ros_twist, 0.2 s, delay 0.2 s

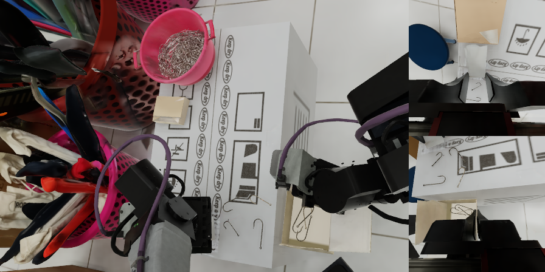R 162 94 -38, 57 64 -52, 68 -72 -14, 2. L 227 274 23, 25 40 -88, 80 -59 -4, 42. Camera 0 5 697, 46 20 -86, -55 -70 -46

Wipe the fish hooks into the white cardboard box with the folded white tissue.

right_twist: {linear: {x: 0.016, y: 0.007, z: 0.002}, angular: {x: 0.00, y: 0.00, z: 0.00}}
right_gripper: {position: 0.000}
left_twist: {linear: {x: -0.016, y: -0.015, z: -0.031}, angular: {x: 0.00, y: -0.02, z: 0.02}}
left_gripper: {position: 0.000}
